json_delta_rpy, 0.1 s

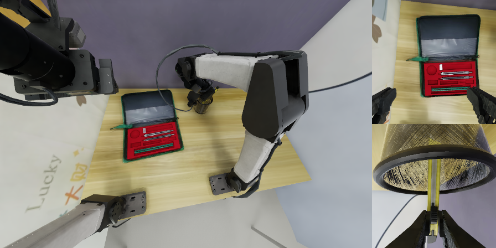R 411 -219 132, 28 -71 -65, 95 31 7, 7. L 276 178 317, 46 1 -89, 0 -100 0, 81. Camera 53 13 518, 44 -17 -88, -18 -98 9

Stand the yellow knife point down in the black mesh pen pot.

{"right": {"position": {"x": -0.6, "y": 0.6, "z": -1.9}, "grip": 0.02}}
